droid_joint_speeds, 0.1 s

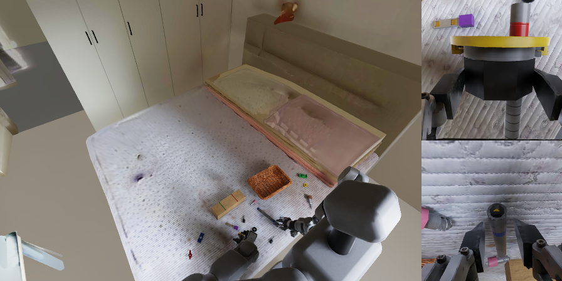R joints -18 31 -91 113 -104 -22 -52, 295 -211 15, 63 10 -77, -16 99 0, 33. L joints -8 -36 89 -126 -64 33 -29, 312 86 114, 35 -33 -88, -87 -46 -17, 64. Camera 41 520 1495, 56 -40 -73, -58 -81 0

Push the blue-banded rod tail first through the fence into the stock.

[0.00, 0.00, 0.01, -0.02, 0.02, -0.01, 0.03, 1.00, 0.00, 0.00, 0.00, 0.00, 0.00, 0.00, 0.00, 0.50]
